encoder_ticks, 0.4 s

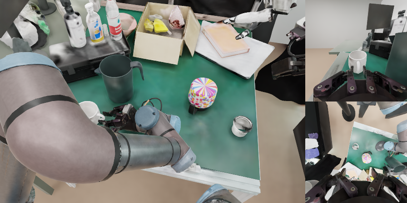R joints 45 -126 110 -95 -70 -42, 381 -367 434, 48 0 -88, -2 100 -1, 87. L joints 33 -58 110 -82 -41 24, 480 176 60, 32 88 -34, 94 -33 2, 35. Camera -3 -7 858, 58 -2 -82, -1 -100 1
2556,618,3297,971,1254,1569,87,2423,1386,3294,1117,1579,2318,35

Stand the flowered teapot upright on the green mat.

2556,618,3297,971,1254,1569,87,2410,1358,3272,1175,1568,2309,37
